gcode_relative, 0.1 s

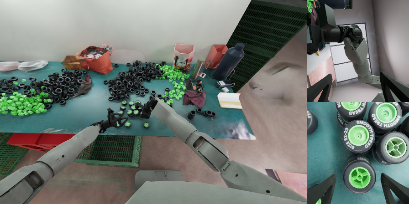R 584 142 48, 9 44 -89, 97 -23 -1, 72. L 480 257 199, 30 -92 24, -13 21 97, 75. Base. Head 0 56. Camera 161 60 867, 55 0 -83, 0 -100 0

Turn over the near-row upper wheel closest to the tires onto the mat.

T1 G91 G1 X-0.3 Y0.9 Z-3.1 A0.0 B0.0 C0.0 S32.2
T2 G91 G1 X2.2 Y2.2 Z2.2 A0.2 B-0.4 C0.1 S76.2
